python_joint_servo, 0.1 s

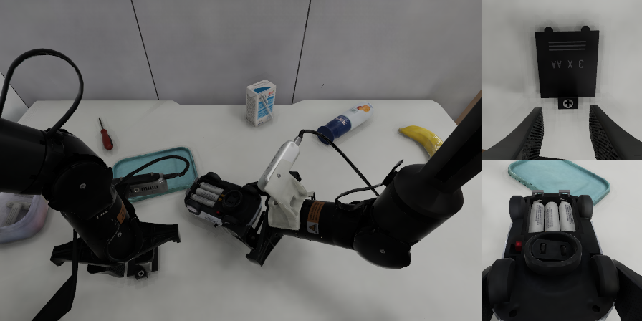R joints 39 113 -22 -17 -59 -8, 244 -25 68, 46 74 -49, 87 -48 8, 80. L joints -43 94 -36 -1 38 -54, 156 148 45, -6 -1 -100, 19 -98 0, 35. Camera 3 -15 465, 66 -2 -75, -2 -100 1
right.servo_j([0.673, 1.978, -0.378, -0.305, -1.024, -0.136])
right.gripper.move(0.080)
left.servo_j([-0.752, 1.646, -0.634, -0.022, 0.655, -0.938])
left.gripper.move(0.035)

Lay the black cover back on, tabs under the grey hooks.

right.gripper.move(0.038)
left.servo_j([-0.749, 1.647, -0.634, -0.025, 0.645, -0.934])
left.gripper.move(0.036)
